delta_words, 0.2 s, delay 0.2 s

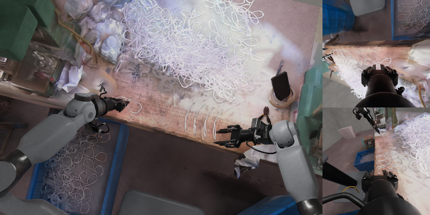R 242 1432 252, -74 67 6, 25 20 95, 44. L -136 1398 399, 44 83 35, -88 32 37, 20. Camera 1471, 1 97 26, 100 -1 0

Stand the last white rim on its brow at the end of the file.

R right 29 up 39 near 20 tipnear 1 tipright 2 open 40 L right 34 up 7 near 10 tipnear 12 ccw 11 tipright 5 close 11
